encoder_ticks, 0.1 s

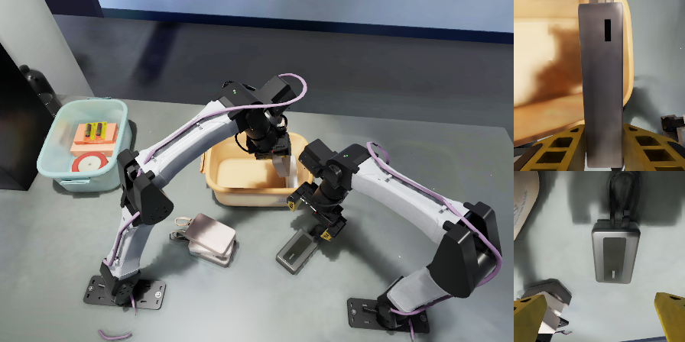R joints 42 89 74 -71 -13 80, 187 -123 135, -10 21 -97, -62 -78 -10, 91. L joints -47 121 133 -77 5 -50, 317 -27 233, 22 -37 -90, -2 -93 38, 27. Camera -177 5 863, 57 2 -82, 8 -100 3
2523,3064,2886,1244,1900,2959,91,1513,3429,3567,1169,2110,1481,27

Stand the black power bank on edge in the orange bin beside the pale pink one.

2537,3093,2829,1281,1932,2970,91,1500,3431,3561,1220,2006,1445,0
